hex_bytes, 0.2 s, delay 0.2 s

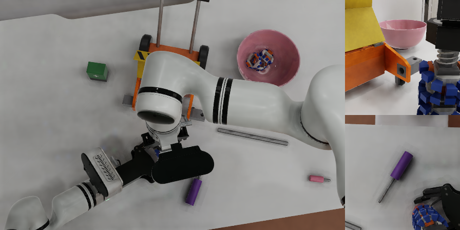R -14 833 163, 0 100 0, -97 0 -24, 42. L -22 960 157, 75 44 49, 55 0 -84, 58. Camera 975, 0 97 25, 100 0 0

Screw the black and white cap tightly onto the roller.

800800800800800800FFF8007FD7FC7FC8107F6FF0
